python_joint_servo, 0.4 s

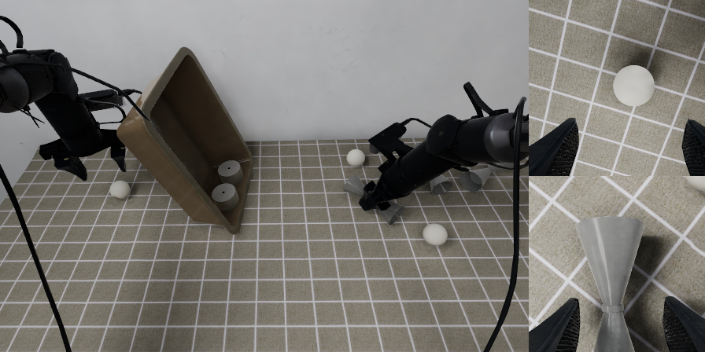R joints 7 119 -71 24 29 -49, 437 -193 26, 31 25 -92, 61 -79 -1, 53. L joints 6 122 -101 -1 64 -10, 464 338 101, 14 4 -99, 26 -96 -1, 65. Camera 17 20 535, 69 1 -72, -1 -100 -3
right.servo_j([0.114, 2.084, -1.242, 0.420, 0.500, -0.862])
right.gripper.move(0.053)
left.servo_j([0.103, 2.133, -1.758, -0.019, 1.121, -0.179])
left.gripper.move(0.065)

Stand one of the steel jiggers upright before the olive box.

right.servo_j([0.128, 2.099, -1.256, 0.422, 0.496, -0.853])
right.gripper.move(0.000)
left.gripper.move(0.066)
